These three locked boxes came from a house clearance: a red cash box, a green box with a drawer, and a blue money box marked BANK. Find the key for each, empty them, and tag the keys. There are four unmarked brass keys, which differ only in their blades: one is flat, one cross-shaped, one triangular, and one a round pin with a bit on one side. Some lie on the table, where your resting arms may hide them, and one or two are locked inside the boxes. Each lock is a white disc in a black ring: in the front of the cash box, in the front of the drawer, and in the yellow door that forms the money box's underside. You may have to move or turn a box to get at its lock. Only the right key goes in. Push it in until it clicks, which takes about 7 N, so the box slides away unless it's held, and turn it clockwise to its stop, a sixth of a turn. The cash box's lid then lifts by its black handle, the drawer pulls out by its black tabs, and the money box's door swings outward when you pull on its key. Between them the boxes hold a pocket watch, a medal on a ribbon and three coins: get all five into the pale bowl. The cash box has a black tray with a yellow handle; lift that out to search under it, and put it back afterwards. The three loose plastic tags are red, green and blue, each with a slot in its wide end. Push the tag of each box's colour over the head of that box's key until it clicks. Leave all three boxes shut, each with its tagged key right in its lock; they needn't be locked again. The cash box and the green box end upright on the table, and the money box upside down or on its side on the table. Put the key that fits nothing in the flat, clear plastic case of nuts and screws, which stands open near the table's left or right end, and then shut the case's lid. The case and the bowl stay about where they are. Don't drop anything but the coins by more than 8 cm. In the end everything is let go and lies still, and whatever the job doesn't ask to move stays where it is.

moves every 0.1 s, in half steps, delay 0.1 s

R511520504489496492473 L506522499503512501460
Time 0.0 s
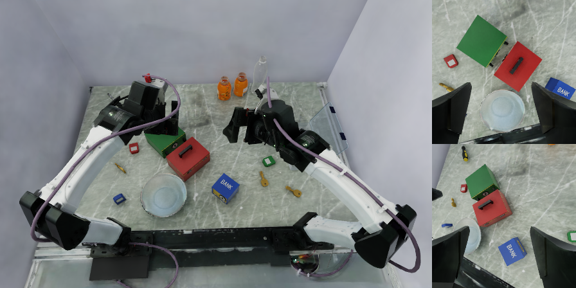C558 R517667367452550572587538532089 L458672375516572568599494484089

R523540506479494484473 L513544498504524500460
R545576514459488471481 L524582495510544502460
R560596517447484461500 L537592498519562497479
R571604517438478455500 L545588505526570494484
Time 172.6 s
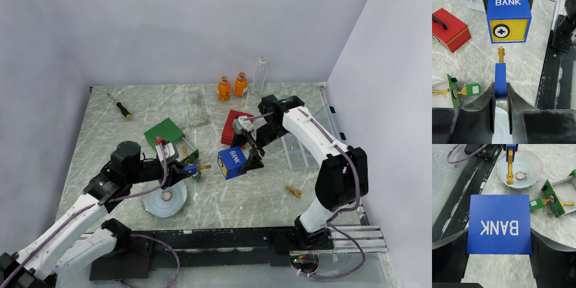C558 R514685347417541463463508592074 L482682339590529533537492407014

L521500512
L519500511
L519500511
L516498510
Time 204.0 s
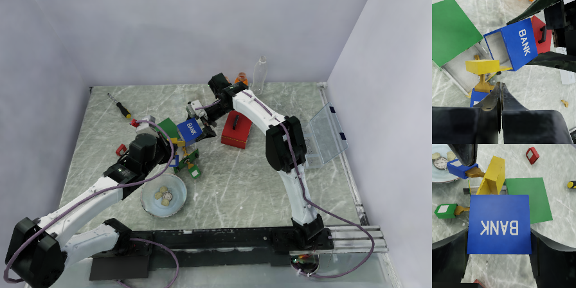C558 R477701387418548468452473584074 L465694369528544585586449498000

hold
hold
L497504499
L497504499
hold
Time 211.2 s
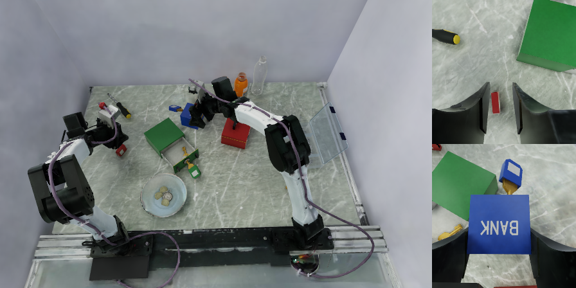C558 R478717415422553533542505591074 L410711393545550574585502447032

R494582561513538503490 L463568456480486505500
R489544550518526505490 L472566452477486503500
R489524546521520505490 L474568448474486502500
R489514541520516504490 L474568446473484500500
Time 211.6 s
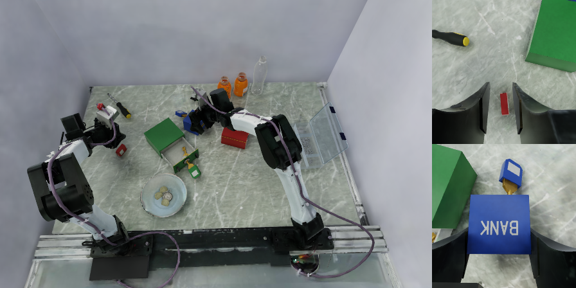C558 R478728419425553540551507586074 L409711394544548576585506447032

R493516535518514500490 L475570445470484499500
R494514532515512499490 L477564449473486500500
R494512529515512499490 L484548463478488500500
R494512529515512499490 L490532476483492502500
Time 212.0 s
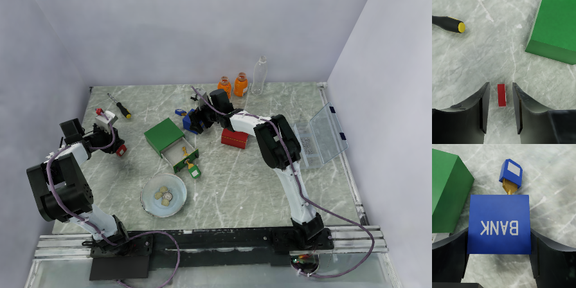C558 R478728419425553541551507586074 L406717389541553574587502450032

R494512529515512499490 L495518485487494502500
R495510527513512498490 L496508493494496501500
R500508522510510497490
R503506516505508497490
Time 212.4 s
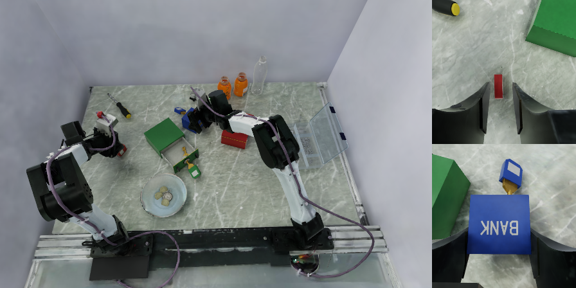C558 R476729422426550546554502584074 L406720387539558572588500453032

R505506511504506498490 L501496502
R508506507 L502496504
R505506502 L502496504
R504506500 L501496502
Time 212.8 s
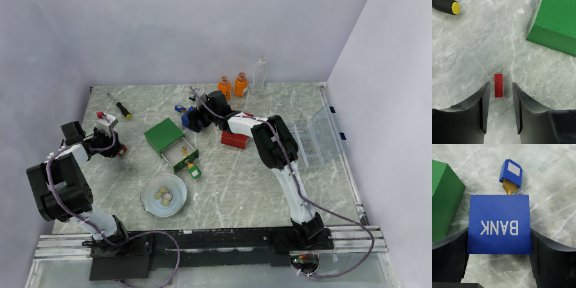C558 R476729423427549548555500583074 L405720387539558572588500453032

R503506496 L501496502
R504506498 L501496502
R503506496 L501496502
R501506497 L501496502
R501506497 L501496502
R501506497 L501496502
R501504497 L501496502
R501504497 L502496504
R501506497 L501496502
R501504497497500499515
R501504497497500499515
